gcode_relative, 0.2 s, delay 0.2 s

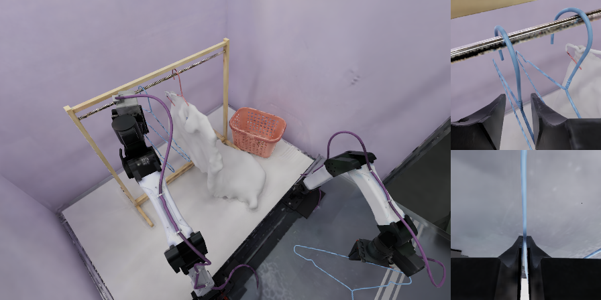R -305 -156 98, -8 4 -100, -47 88 7, 3. L 507 154 498, 91 -42 3, -42 -91 -6, 31. Camera -105 333 990, 44 -46 -77, -72 -70 0

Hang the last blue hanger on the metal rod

T1 G91 G1 X20.7 Y19.9 Z2.1 A2.2 B2.8 C-4.4 S0.0
T2 G91 G1 X-16.4 Y6.0 Z4.6 A-0.4 B0.0 C-0.3 S31.5
